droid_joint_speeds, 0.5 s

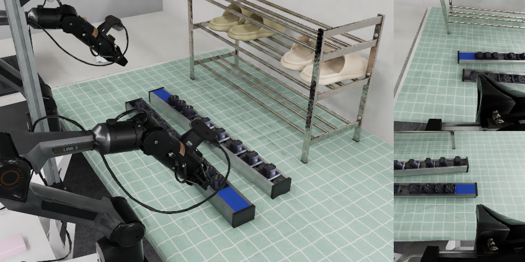R joints 0 43 -26 2 41 -2, 201 -297 151, 60 0 -80, 1 -100 0, 0. L joints -8 52 -39 10 38 -19, 258 283 203, 67 2 -75, 5 -100 2, 0. Camera -214 -938 777, 44 72 -54, 85 -52 0

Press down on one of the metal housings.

[0.04, 0.39, -0.26, -0.01, 0.15, 0.04, 1.00, -0.28, 0.48, -0.38, -0.01, 0.15, -0.25, 1.00]
